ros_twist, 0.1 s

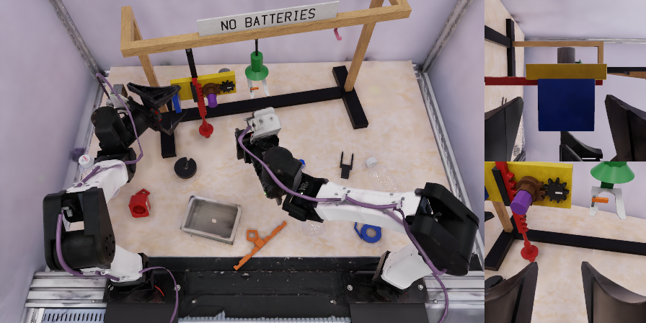R 319 31 267, 94 33 -1, 33 -94 0, 44. L 413 211 264, 81 -58 0, 1 0 100, 83. Camera -157 16 960, 49 4 -87, 1 -100 -4

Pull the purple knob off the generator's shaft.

right_twist: {linear: {x: 0.001, y: -0.005, z: 0.013}, angular: {x: 0.05, y: 0.00, z: 0.00}}
right_gripper: {position: 0.043}
left_twist: {linear: {x: 0.000, y: 0.000, z: 0.000}, angular: {x: 0.00, y: 0.00, z: 0.00}}
left_gripper: {position: 0.078}
